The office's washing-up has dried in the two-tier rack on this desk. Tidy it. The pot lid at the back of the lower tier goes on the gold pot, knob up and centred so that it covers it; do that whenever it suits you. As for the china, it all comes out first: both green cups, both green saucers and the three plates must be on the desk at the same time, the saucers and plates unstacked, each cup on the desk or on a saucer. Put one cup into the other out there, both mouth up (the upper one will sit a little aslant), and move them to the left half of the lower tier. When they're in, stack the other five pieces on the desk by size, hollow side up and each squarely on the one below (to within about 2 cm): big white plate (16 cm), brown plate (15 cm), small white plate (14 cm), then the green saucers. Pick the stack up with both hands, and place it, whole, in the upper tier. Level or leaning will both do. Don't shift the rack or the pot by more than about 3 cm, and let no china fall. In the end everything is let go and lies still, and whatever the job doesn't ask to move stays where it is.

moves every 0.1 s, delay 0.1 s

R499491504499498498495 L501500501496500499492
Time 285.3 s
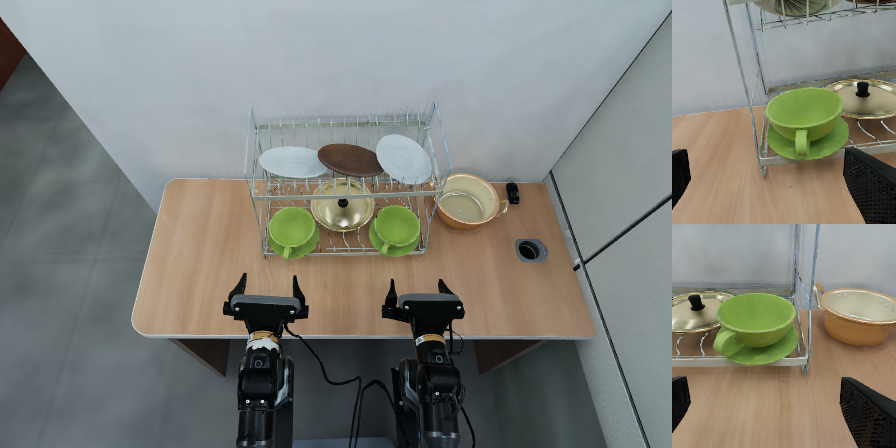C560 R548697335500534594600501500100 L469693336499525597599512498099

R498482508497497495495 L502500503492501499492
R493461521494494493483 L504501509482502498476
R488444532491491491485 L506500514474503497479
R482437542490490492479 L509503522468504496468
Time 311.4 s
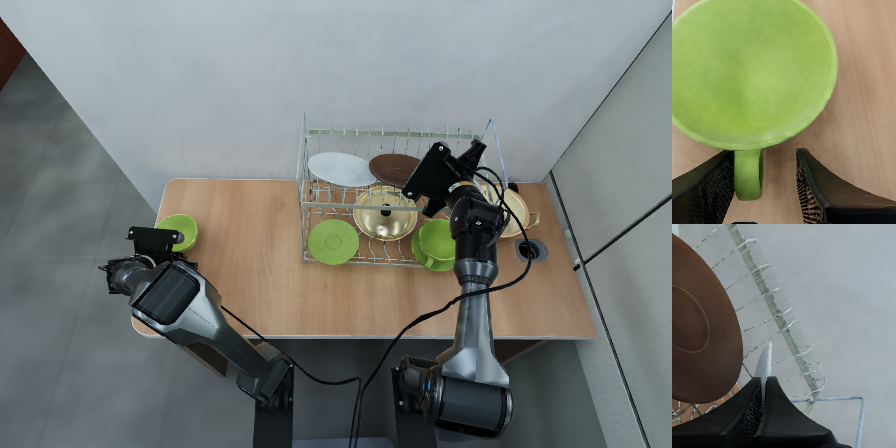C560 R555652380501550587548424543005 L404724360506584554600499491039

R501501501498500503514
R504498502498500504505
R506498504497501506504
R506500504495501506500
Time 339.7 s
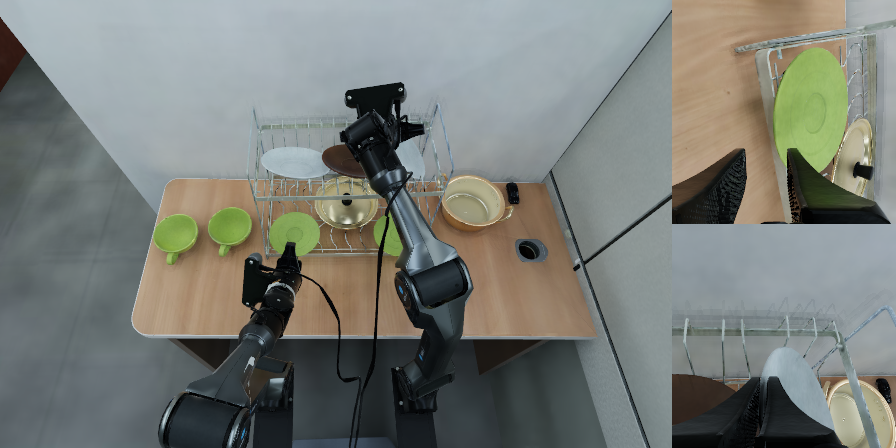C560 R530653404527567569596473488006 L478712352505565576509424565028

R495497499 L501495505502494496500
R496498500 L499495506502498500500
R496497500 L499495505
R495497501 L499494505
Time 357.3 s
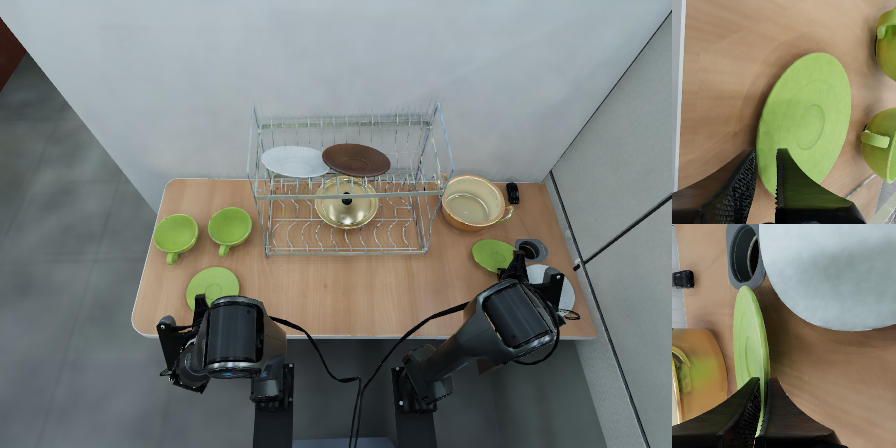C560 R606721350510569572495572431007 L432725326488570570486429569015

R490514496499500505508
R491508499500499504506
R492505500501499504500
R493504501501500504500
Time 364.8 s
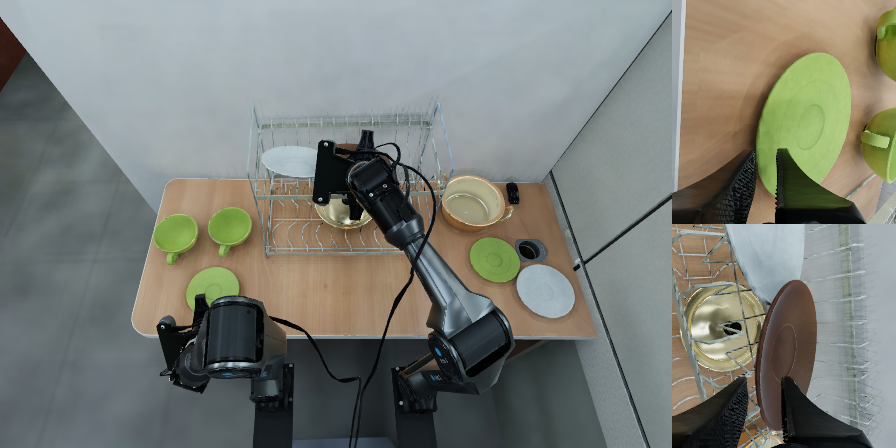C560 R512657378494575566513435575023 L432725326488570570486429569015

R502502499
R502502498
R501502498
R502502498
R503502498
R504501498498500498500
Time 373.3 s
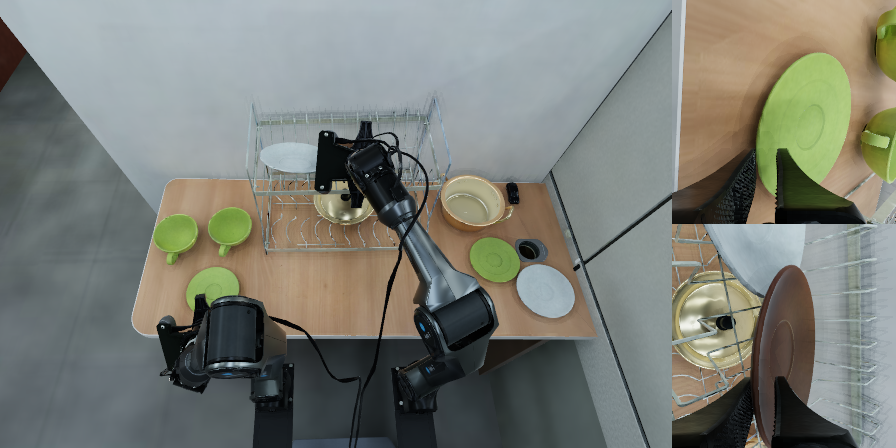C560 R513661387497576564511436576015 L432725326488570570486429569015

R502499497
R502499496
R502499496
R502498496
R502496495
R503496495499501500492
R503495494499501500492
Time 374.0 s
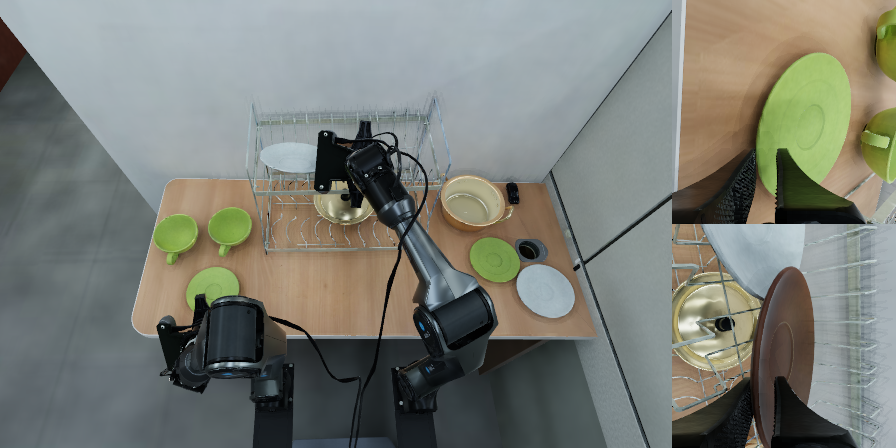C560 R513662387496576564511436576015 L432725326488570570486429569015

R502494496500501500491
R501493497501500500492
R502490496500500500493
R503487494499501500493
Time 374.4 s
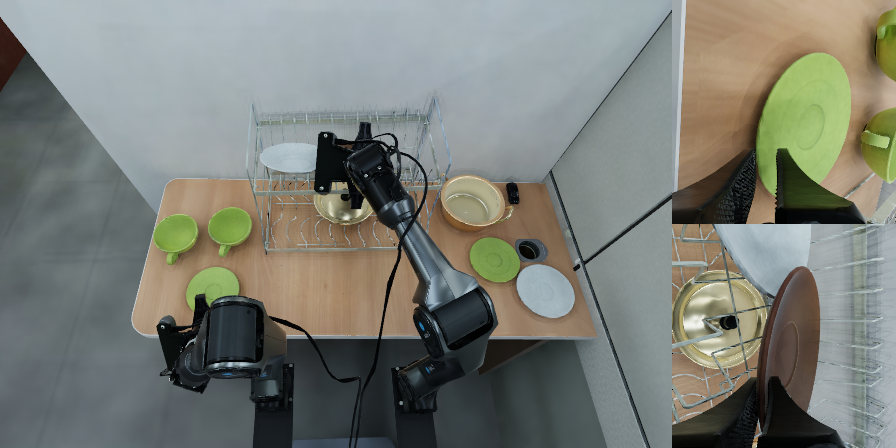C560 R513662386497578563511437577008 L432725326488570570486429569015

R502481491
R501477489502500501493
R500468488508499502493
R500459488514499502493
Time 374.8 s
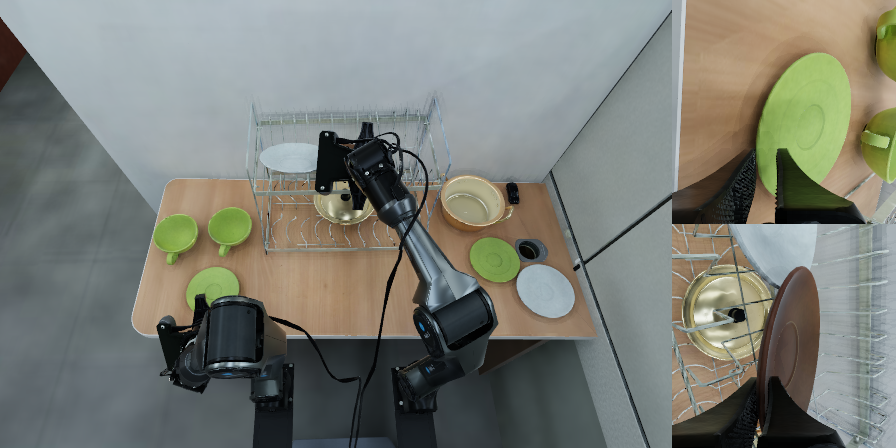C560 R514661384499580560511440579008 L432725326488570570486429569015

R502456489517499502493
R504459493517500502493
R502469498513500502493
R501477500510500502493
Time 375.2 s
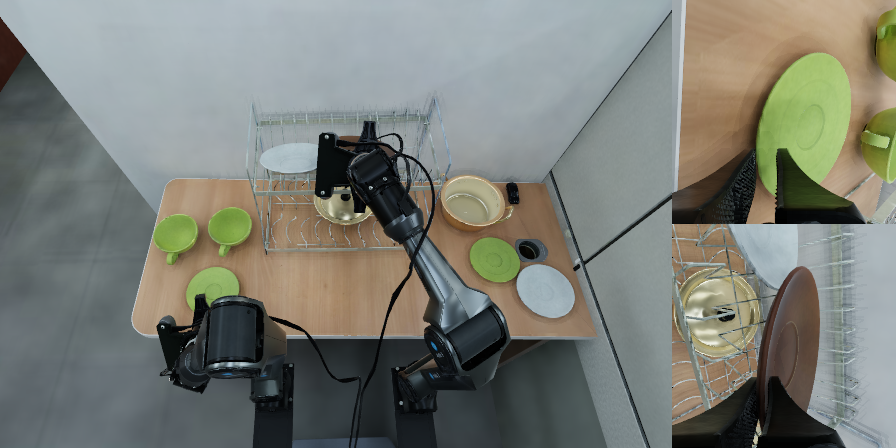C560 R514653380499573568510432573008 L432725326488570570486429569015

R500481501508500502493
R500482501507499503493
R500481501507499503493
R500481501507499503493
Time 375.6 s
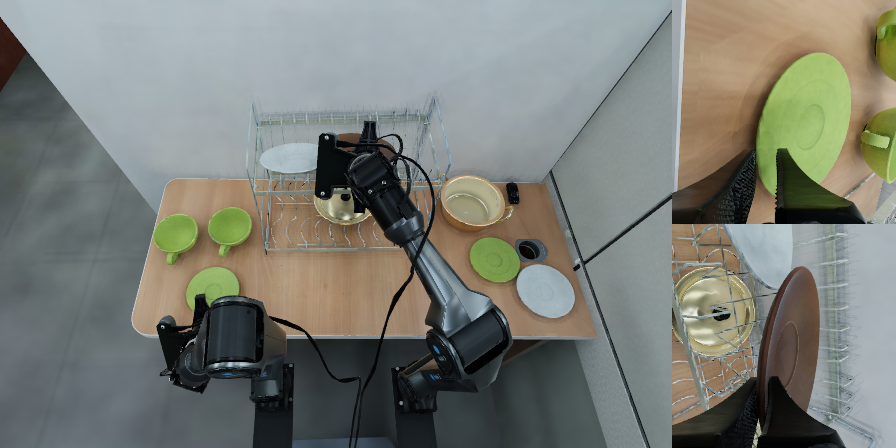C560 R514652380499571570510431571008 L432725326488570570486429569015

R500484501505499502493
R500489501503500501493
R500493501
R501497501
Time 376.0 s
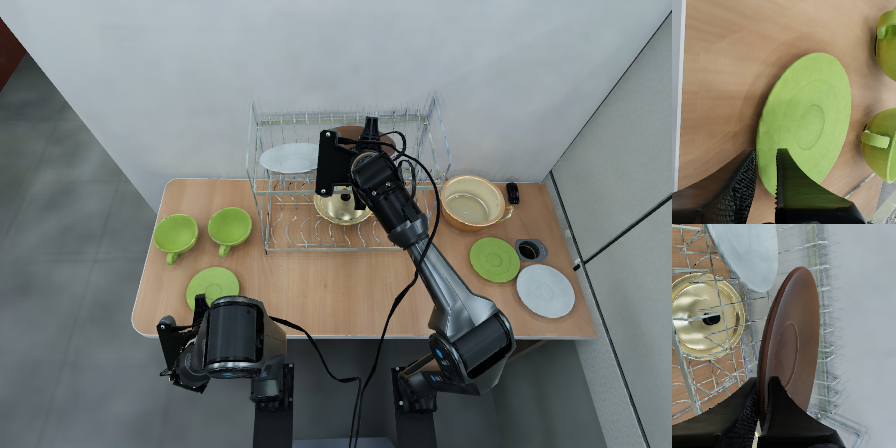C560 R514648380497569573511428568008 L432725326488570570486429569015

hold
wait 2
R501495499503500499493 L500499497
R503491499505501499493 L500498494
R518481493510504498493 L502490490500501501506
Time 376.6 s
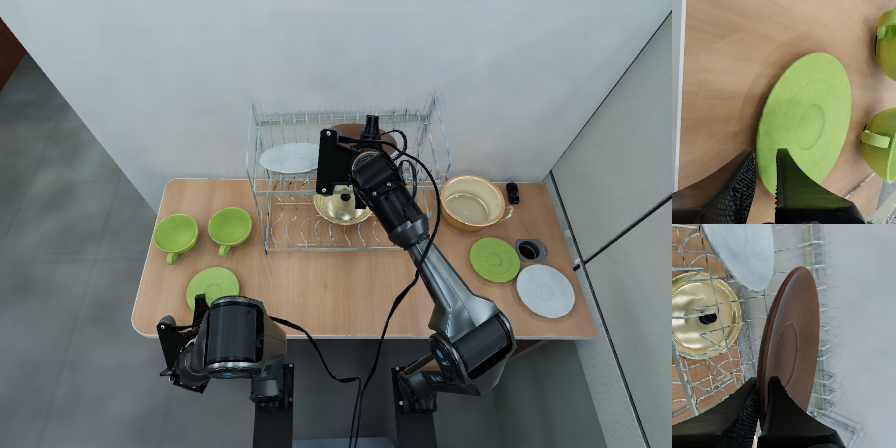C560 R514646380497567574511426567008 L432726326488570570485429569015

R532476488513508498493 L504483487501501501506
R551475479514513498493 L508472497500505502506
R562475473514517499493 L512465508498509502500
R569483468513521503493 L518457525495517502500
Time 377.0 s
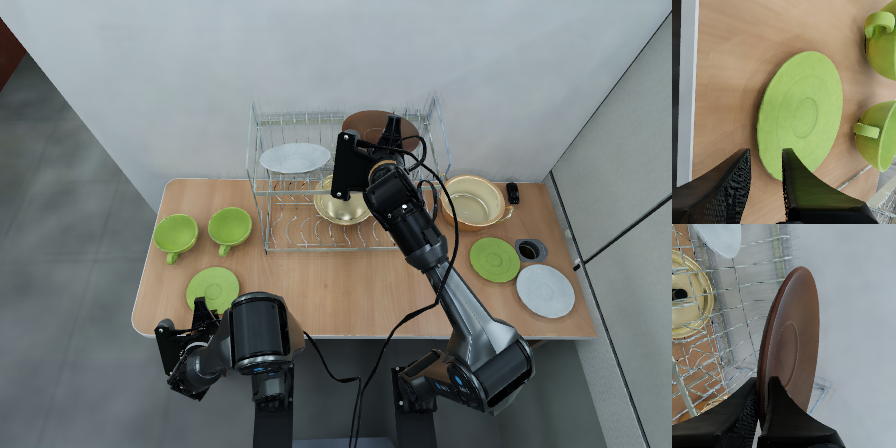C560 R525638375505555583515417554008 L434720323488570570489429570022

R573491466513525507493 L524453538492523502500
R572506463510529514493 L528449542488525504500
R569516460508531519493 L530447540486525506500
R559534460504532523493 L531445536487519509500
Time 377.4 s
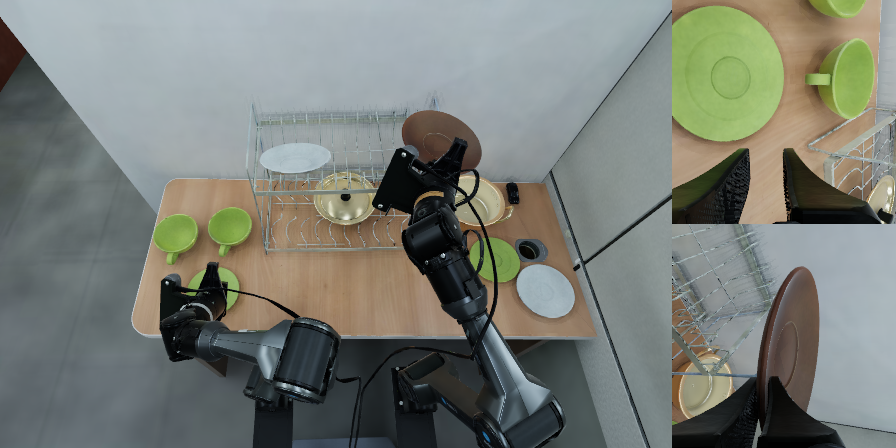C560 R549633362524543587536413533008 L442704336504577564513436576023

R551548460501532525493 L531444533490513511500
R535564465497528524493 L531443531496506511500
R524575468495524522493 L532442531500501511500
R511582473489518516493 L532442534506497508500
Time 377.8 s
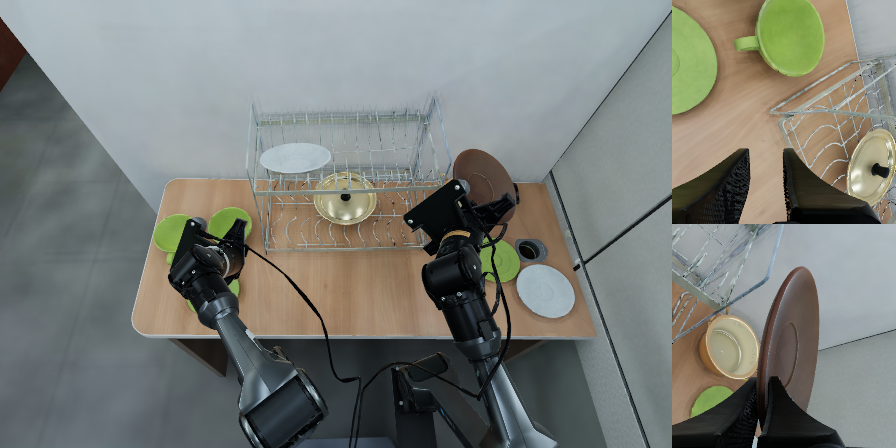C560 R564647349539548578566426513008 L454687348507584554535447577023

R504586476485513512493 L533442536510494506500
R498587480478506504493 L531444542511489499500
R495588482473501499493 L530446548512485494500
R494586481467496494493 L528451552512481489500
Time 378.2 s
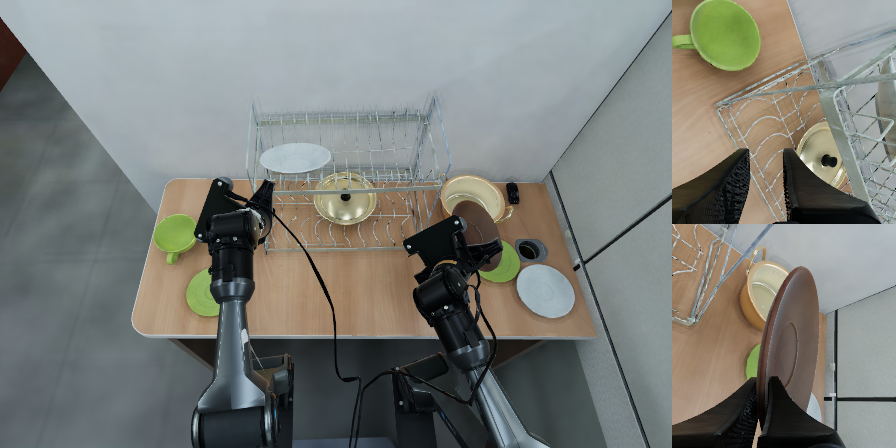C560 R566674342542564564576436515008 L467669360501580561534443575023

R495586479464493490493 L528456552511479485500
R498578477467492489493 L521467542508482487500
R500569477471493490493 L515475532506486489500
R502553482481496493493 L506486517504492494500
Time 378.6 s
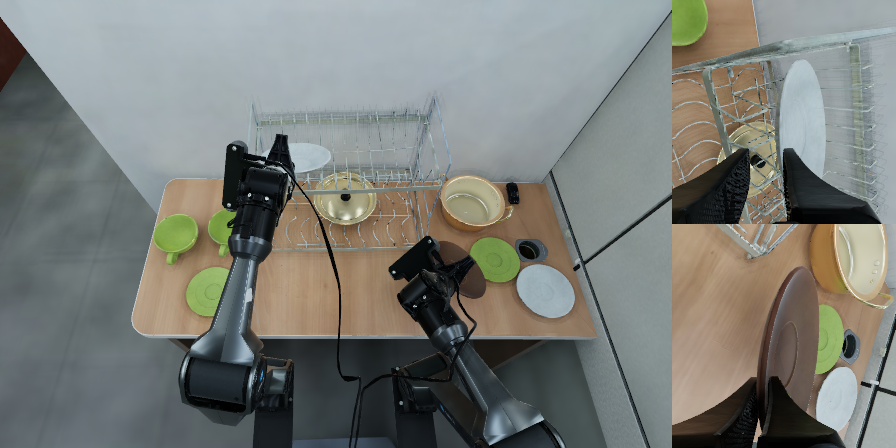C560 R563699337543579543568440541008 L477656375499574568510433573023

R502542486488499495493 L501491508503495498500
R501534488494501496493 L498494504502498500500
R501530489496502497493 L497494504
R501528488496502497493 L497494504
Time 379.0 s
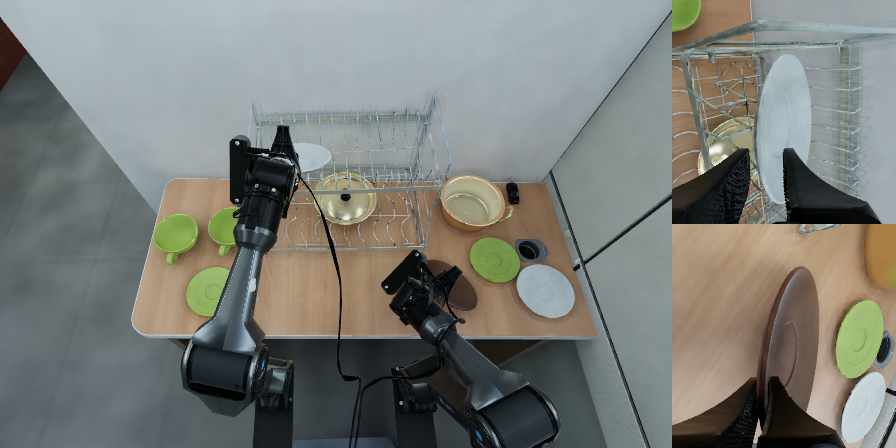C560 R561712334543582537566443549008 L479655378499573568504432573023

R502528487495502496493 L497495503
R501532483494502497493 L497496502
R500536480493502498493 L497497502
R502534479492502499506 L498498501
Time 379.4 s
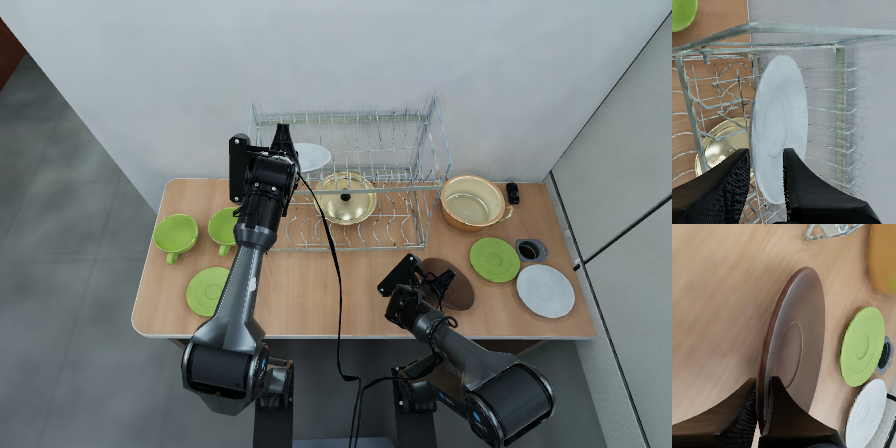C560 R560716336546579541563439548009 L478654378498572569504431572023

R503531479492503499500
R504525479492503499514
R506520480492503499500
R509514482493503498500
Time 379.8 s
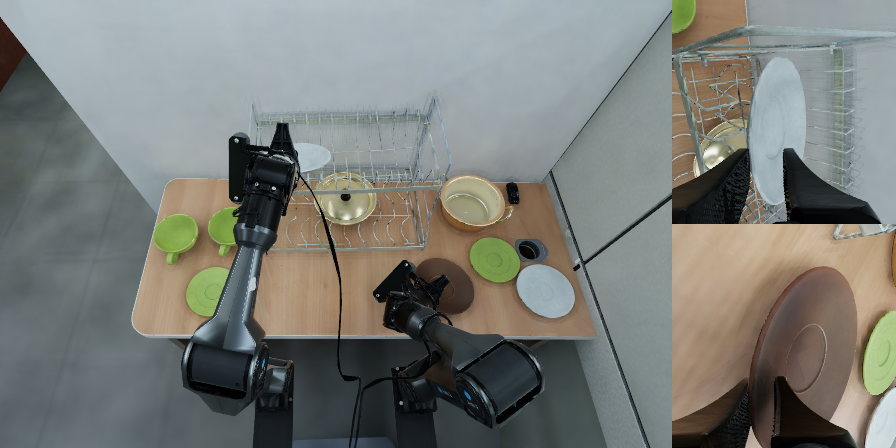C560 R558723334543581539564442549018 L478654379498572569504431572023

R511508485494504496500
R512507485494504495500
R513506485494504495500
R512504488495503495500
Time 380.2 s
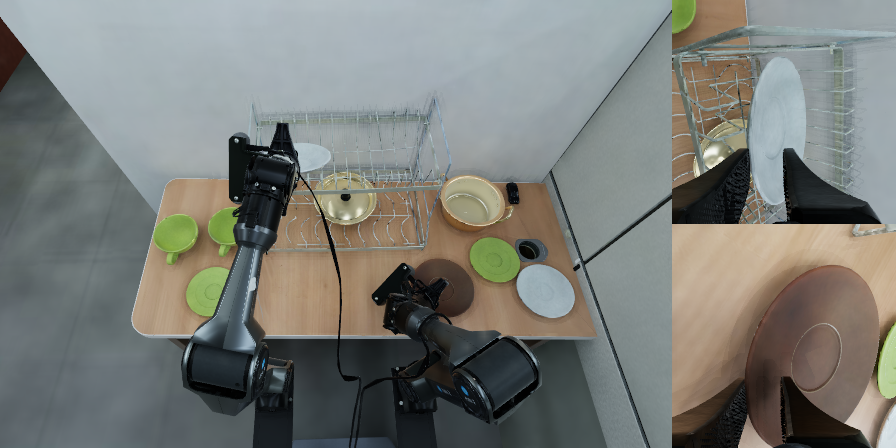C560 R557724333542582538565443551022 L478654379498572569504431572023

R509502492497502496500
R505501495498501497500
R502501497
hold
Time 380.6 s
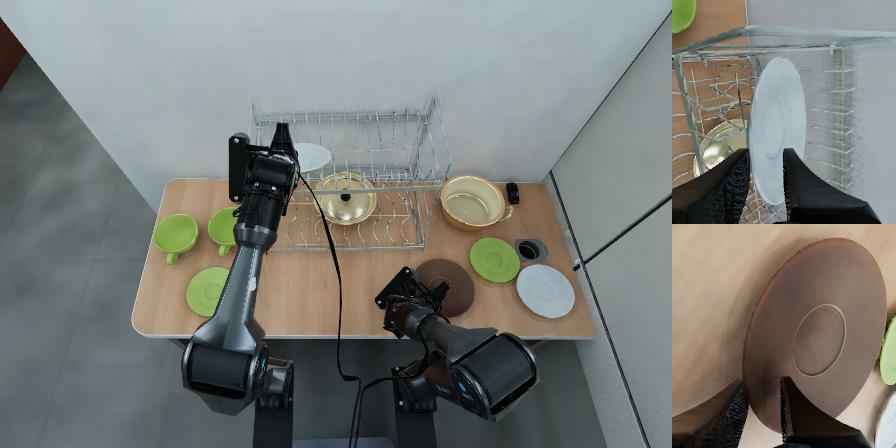C560 R560725330546582534564443551022 L478654379498572569504431572023

hold
hold
hold
hold
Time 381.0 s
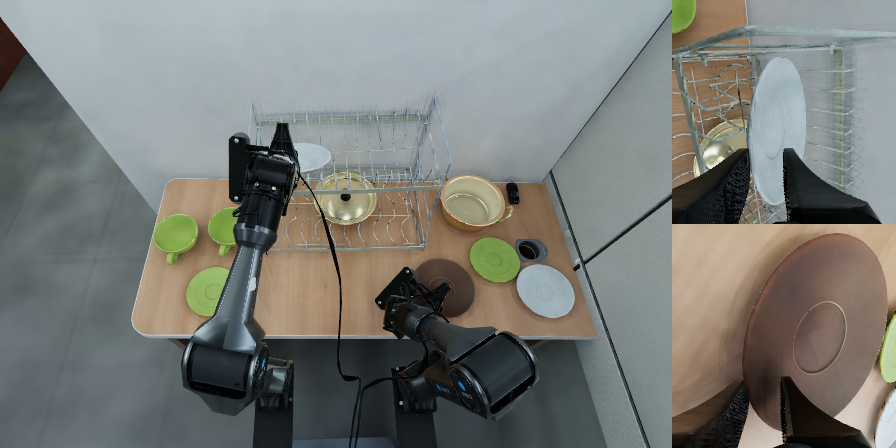C560 R561726330547582533564443551022 L478654379498572569504431572023

hold
hold
R498498498 L500505500
R496497496 L500510500
R491490493 L500515502500500500496
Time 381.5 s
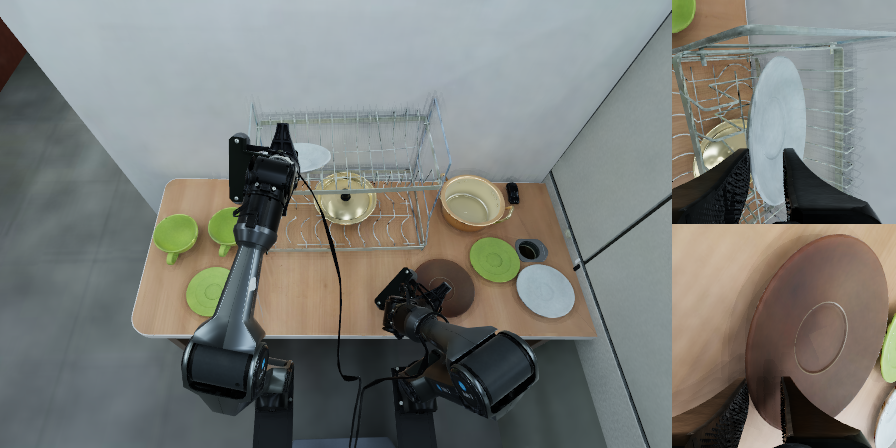C560 R560726330547582533564443551022 L478654379498572569504431572023

R487482491 L500517504
R487481492 L500512507
R489482493 L499508510
R493488497 L499504510
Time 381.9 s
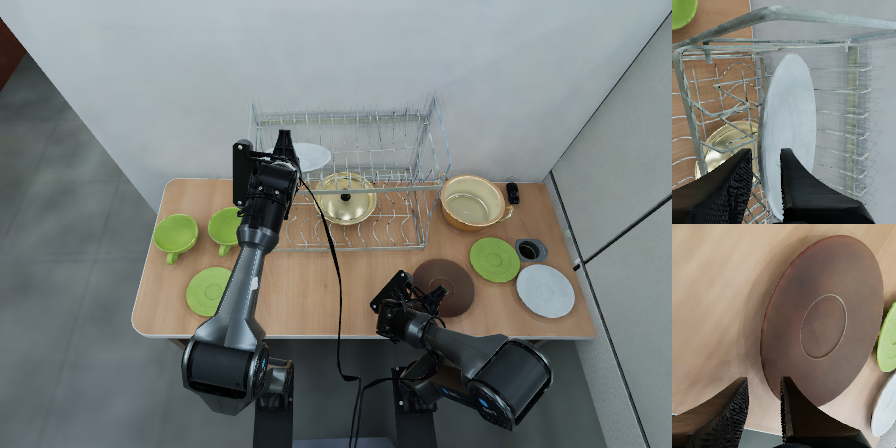C560 R557721326548582532563442552022 L478659380498572569504431572020

R496493500 L499503508
R497496503 L499502505
R496497504 L499500504
R496497504502499502500 L499500504
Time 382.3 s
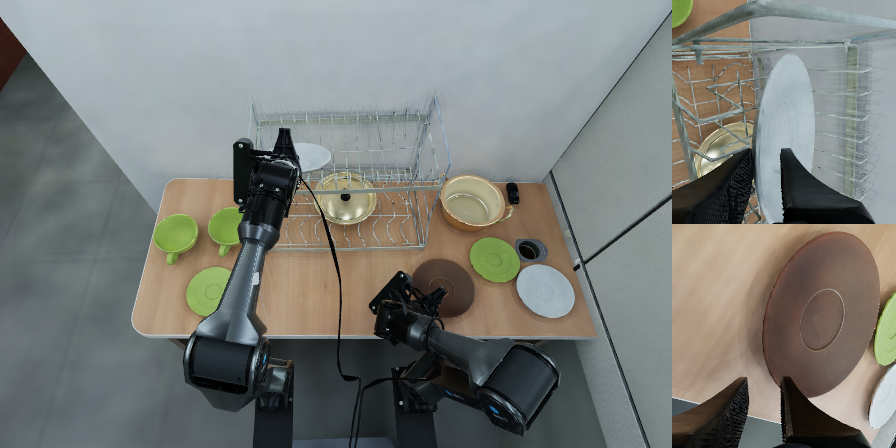C560 R557720325548581532563442552022 L478660382498572569504431572020

R496497504 L499500503
R497497503 L500500503
R498498502 L500500503
R499499501 L500500503
hold
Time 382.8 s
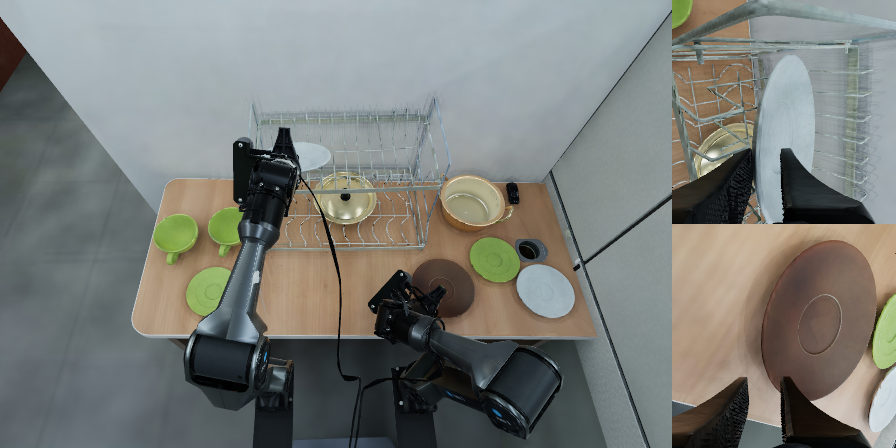C560 R556719326547582533564442551022 L478660382498572569504431572020

hold
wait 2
L501500501
L501500503
L502500504500500500488
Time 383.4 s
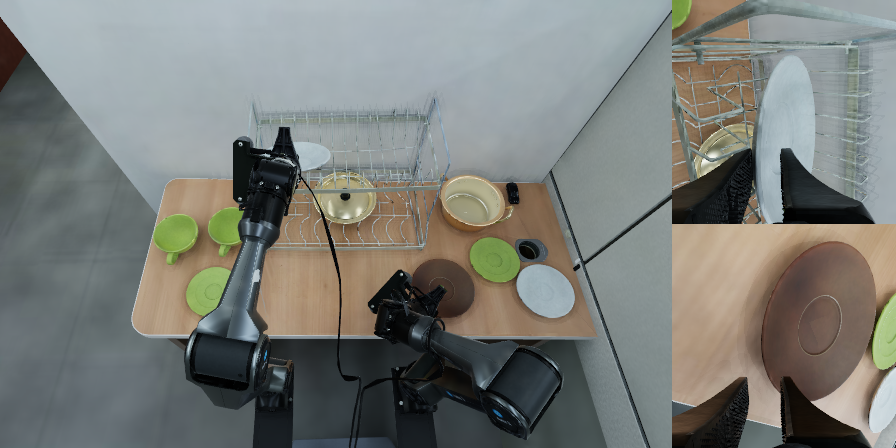C560 R556719326547582533564443551022 L478661383498572569504431572020

L502499505500500500488
L502498503501500500487
L501497501501500500492
L501498501501500500493
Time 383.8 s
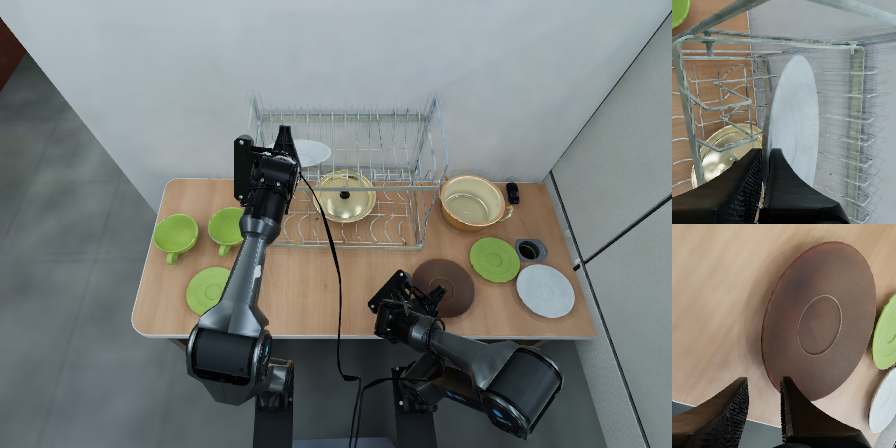C560 R556719326547582533564443551022 L478661384497573569504432573007

L501498501501500500493
L501498501
L501496500
L501495499
L501490497
L502486494
L504479490
L506472487503500500493
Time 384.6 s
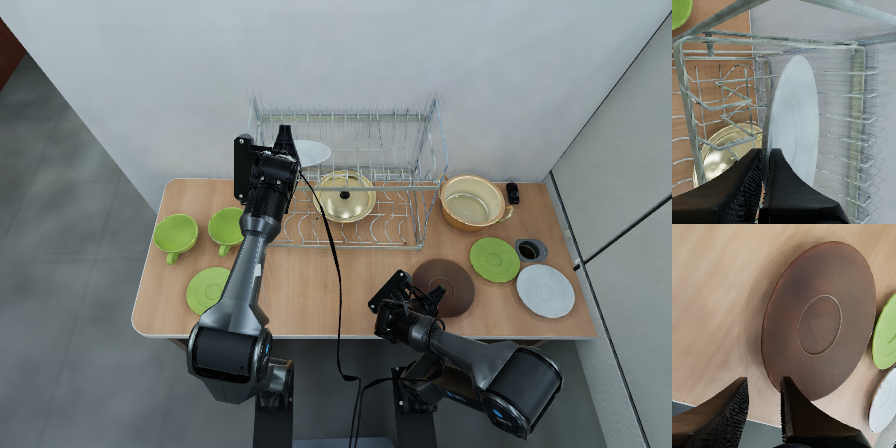C560 R556719326547582533564442551022 L478661383497574567504433574007

L510464486507500500493
L513459486510499500493
L511462487511499499493
L508467489510499499493
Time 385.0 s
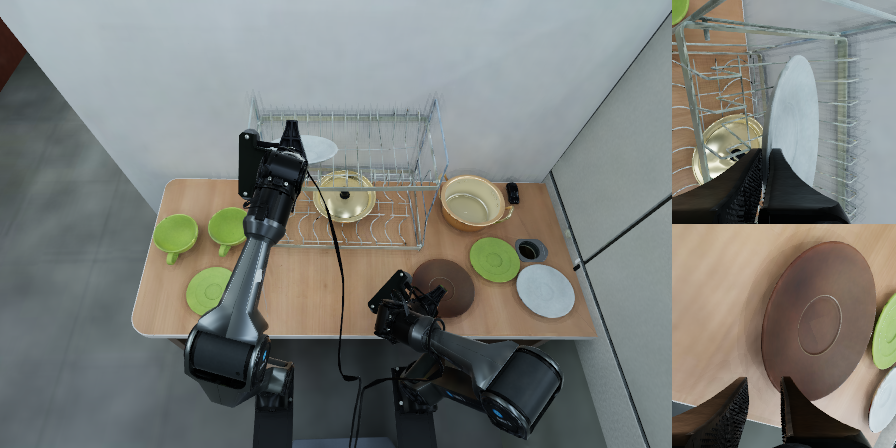C560 R556719326547582533564442551022 L482653381497571570505430572007

L503476491507499499493
L501483493505500500493
L499486494504500500493
L498487494504500500493
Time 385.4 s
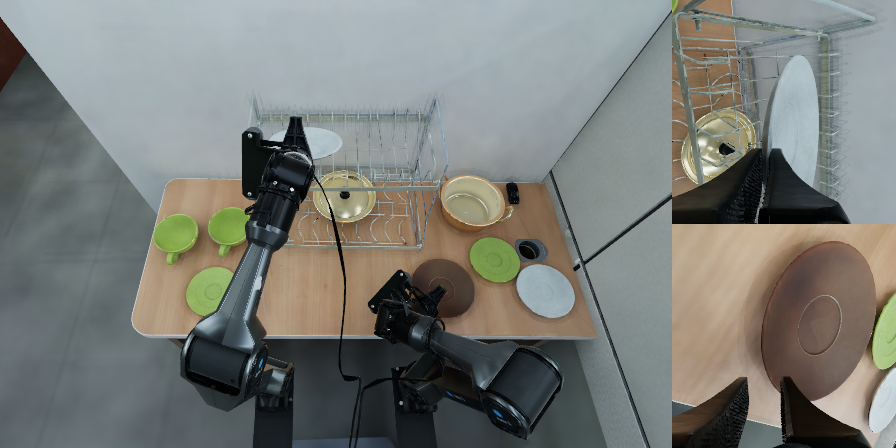C560 R556719326547582533564442551022 L484650380496568573504427569007

L498487494504500499493
L499487494504500499493
L499489496
L499493498
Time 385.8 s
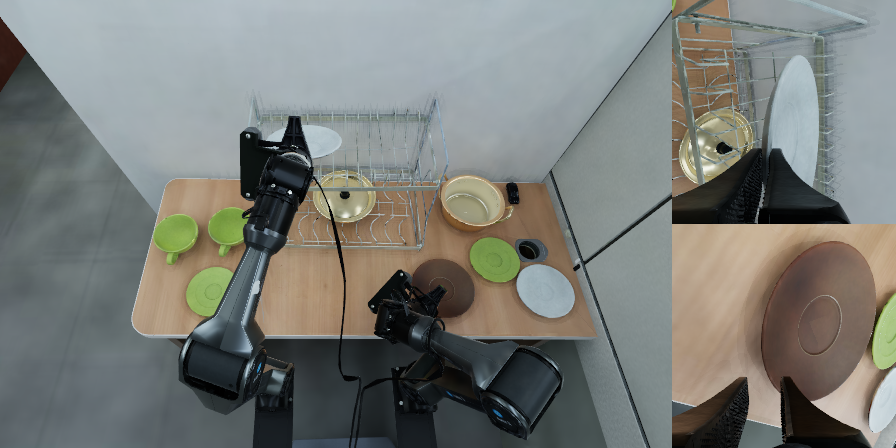C560 R556719326547582533564442551022 L484648379497567574504426567007

L500497499
hold
hold
hold
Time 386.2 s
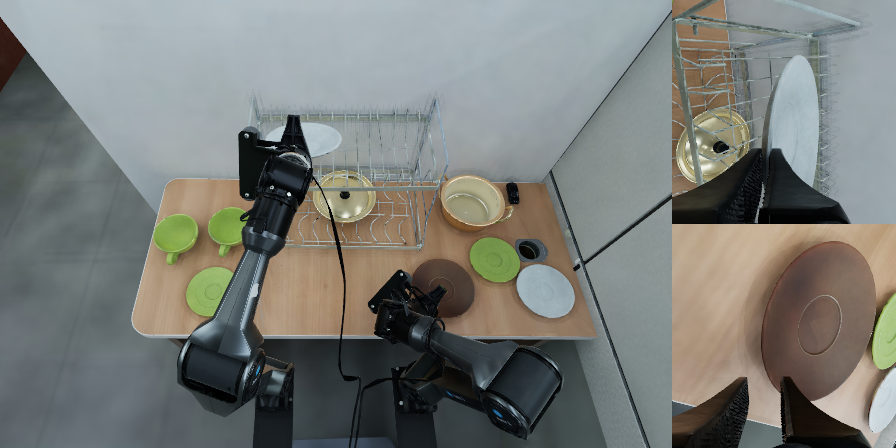C560 R556719326547582533564442551022 L483646378497566575504425566007

hold
L501497498502500500493
L502494497504501500493
L507489481505506497493
L511486467505512495493
L521484448503522494493
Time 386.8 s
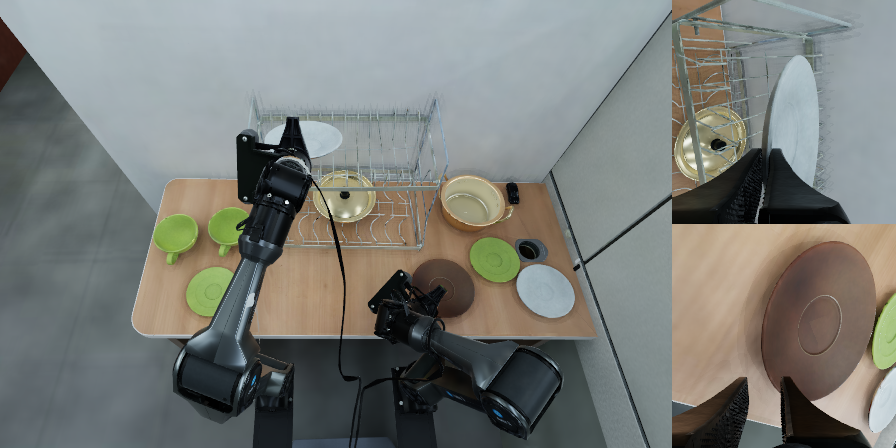C560 R556719326547582533564442551022 L484643374500563578505422563007

L530484437502530493493
L534492434503535497493
L536500436504538501493
L527520450506537509493
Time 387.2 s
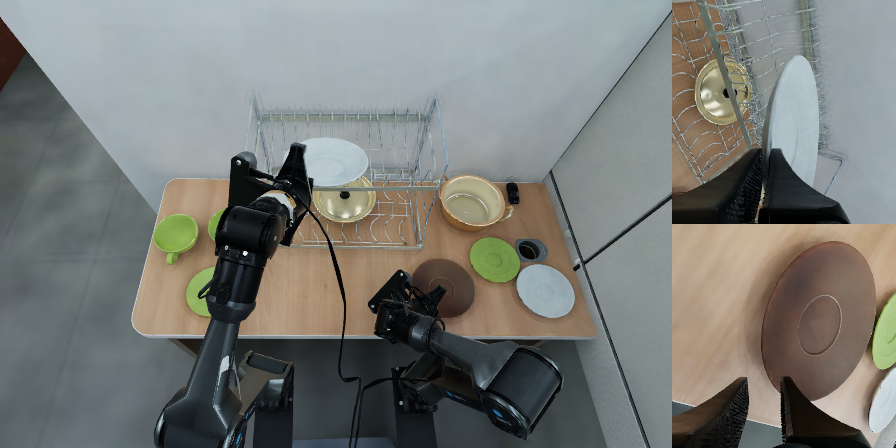C560 R556719326547582533564442551022 L492637354528558577519418555007

L518536462508535516493
L505554475507530522493
L496565483507526526493
L487573492504523526493
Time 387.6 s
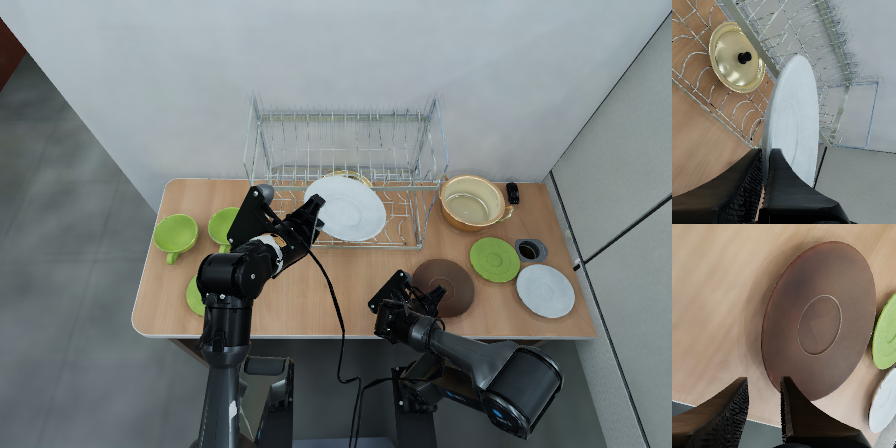C560 R556719326547582533564442551022 L495649340543560568552422536007

L481576498501521525493
L482577500497521520493
L486578500494522514493
L498578499489522502493
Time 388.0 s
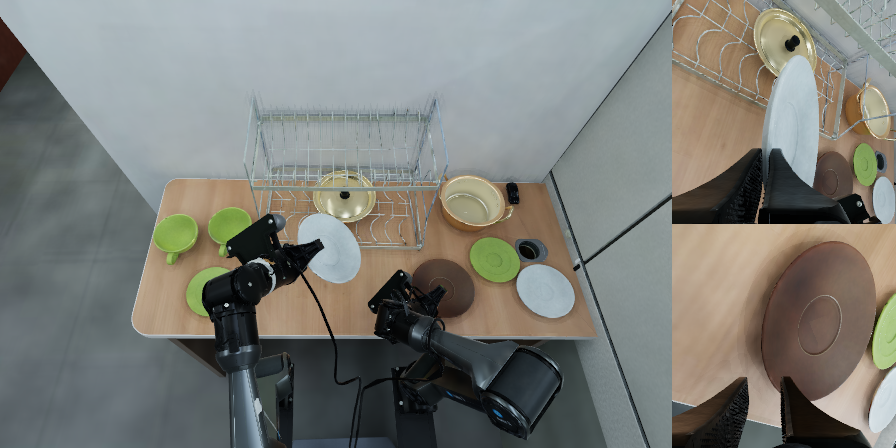C560 R556719326547582533564442551022 L487675338538572558579443520007

L509578498485521493493
L519569496483515485493
L525560495483509482493
L521541496487504485493
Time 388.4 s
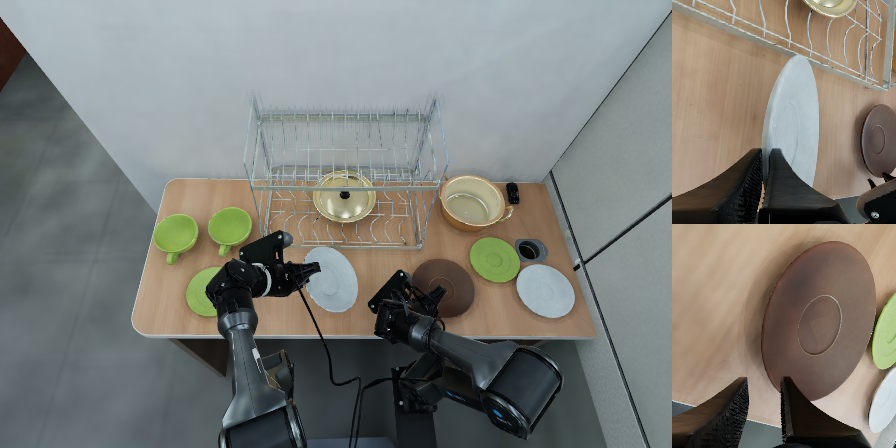C560 R556719326547582533564442551022 L488700336550579535582444512007

L516526497492501489493
L512512498496500492493
L511505497497500493493
L511502496497500493493
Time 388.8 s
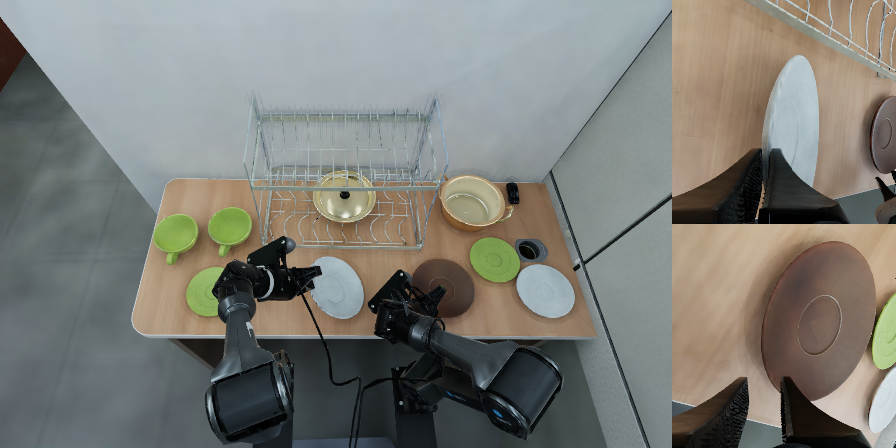C560 R556719326547582533564442551022 L490709337554579529579440514007

L511501495496500493493
L511501494496500493493
L511501494496500493493
L510501494496501494493
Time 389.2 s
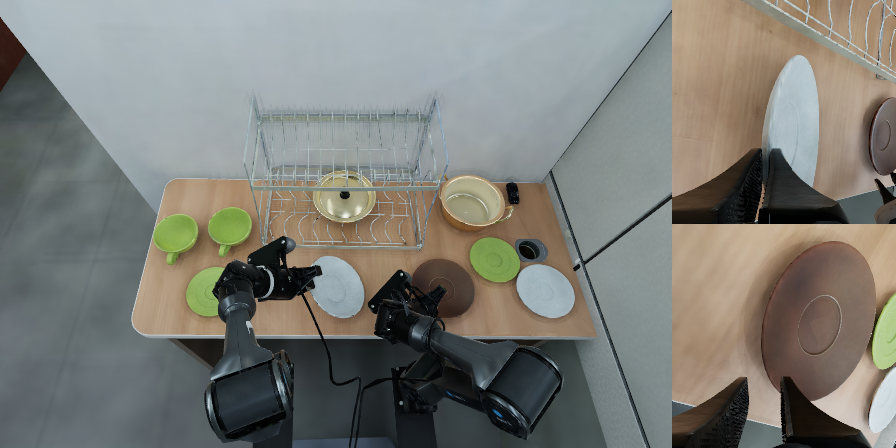C560 R556719326547582533564442551022 L490710337555578530578439515007

L508500495497501495493
L505499497499501497493
L502499498
hold
